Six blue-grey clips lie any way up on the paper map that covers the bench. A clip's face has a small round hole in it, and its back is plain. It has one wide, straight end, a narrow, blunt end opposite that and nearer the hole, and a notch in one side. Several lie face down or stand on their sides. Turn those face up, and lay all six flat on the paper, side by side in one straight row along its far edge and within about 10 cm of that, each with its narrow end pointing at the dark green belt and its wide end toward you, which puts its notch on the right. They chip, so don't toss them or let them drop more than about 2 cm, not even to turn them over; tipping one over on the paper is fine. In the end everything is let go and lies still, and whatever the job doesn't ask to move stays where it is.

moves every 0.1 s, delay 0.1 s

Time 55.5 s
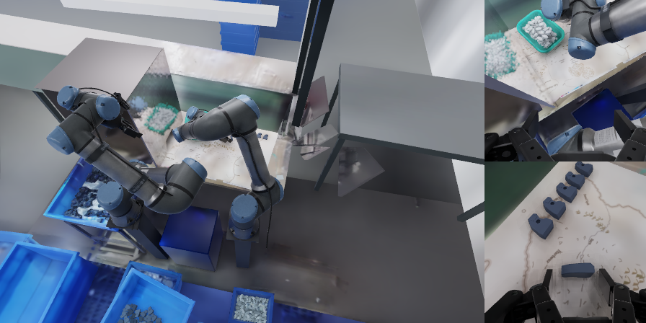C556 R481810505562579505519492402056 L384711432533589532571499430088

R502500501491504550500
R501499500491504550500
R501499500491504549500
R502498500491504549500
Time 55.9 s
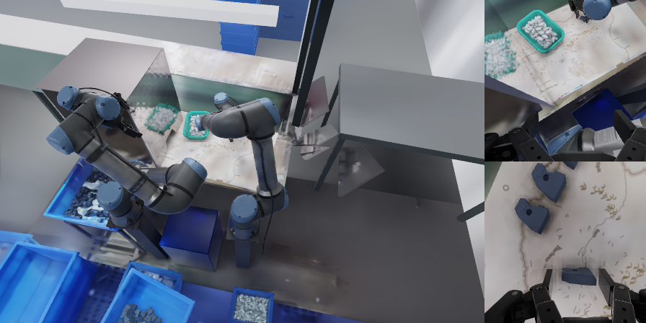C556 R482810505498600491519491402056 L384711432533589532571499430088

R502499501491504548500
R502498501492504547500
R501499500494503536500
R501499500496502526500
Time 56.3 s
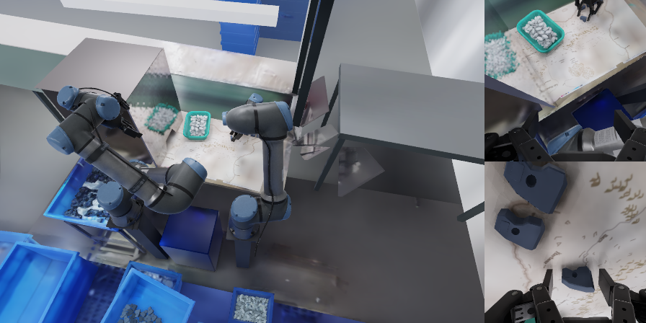C556 R482810505448584483519492402056 L384711432533589532571499430088

R500500500498501512500
R501501500499500505500
hold
hold
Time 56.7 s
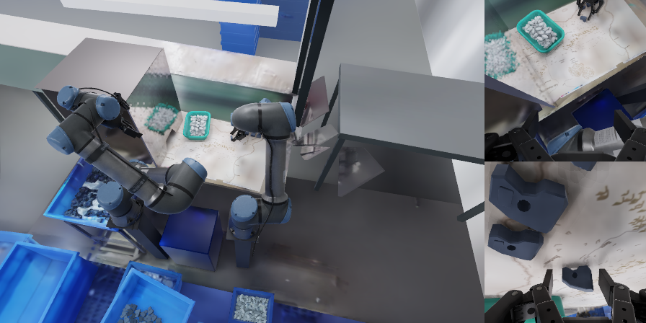C556 R482809505435574482519493402056 L384711432533589532571499430088

hold
hold
R500500500499502499488
R501500499499503499488
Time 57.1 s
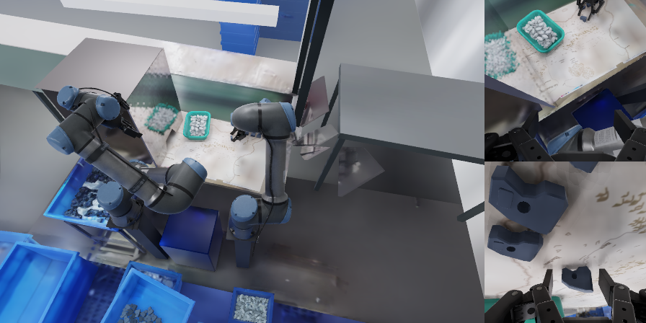C556 R482810505435574482519493402055 L384711432533589532571499430088

R500500499500502500460
R500499500500501500460
R500493501500500500460
R501489501500500499464
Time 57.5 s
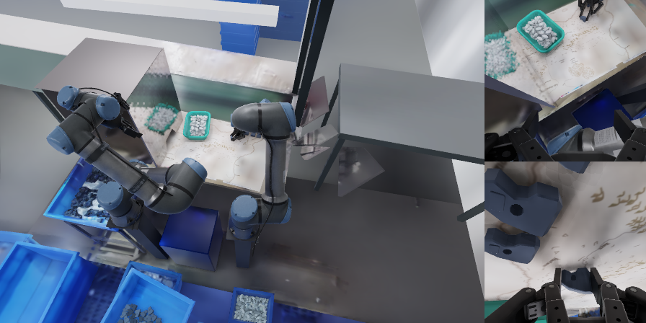C556 R482810505435574482517492402036 L384711432533589532571499430088

R503483508498502481464
R504480515495505463464
R505483523493508446490
R507491524494509442490
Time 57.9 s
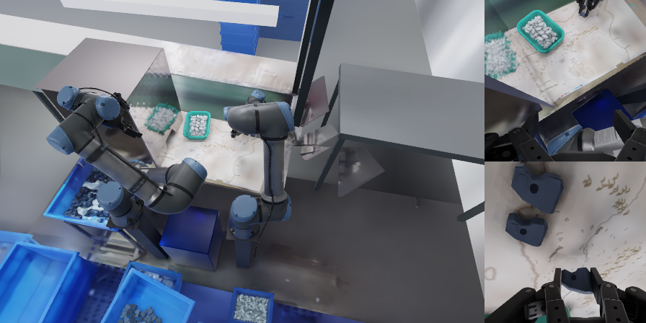C556 R484804509467592480507481402036 L384711432533589532571499430088

R507497526497510439490
R507499525499510439490
R507502525502509440490
R506503525504508441490
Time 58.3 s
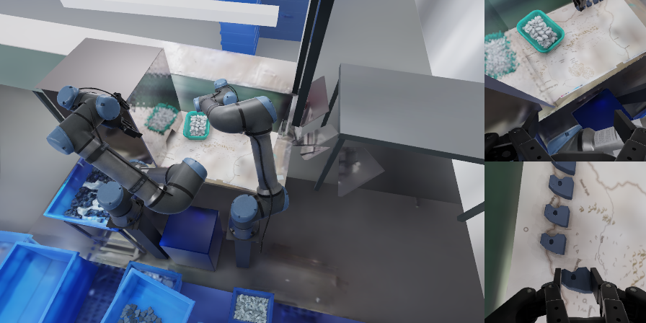C556 R486803517530593478482483403036 L384711432533589532571499430088

R504511518504505457490
R502516512503503473490
R501514503501501491490
R500506502501500496490
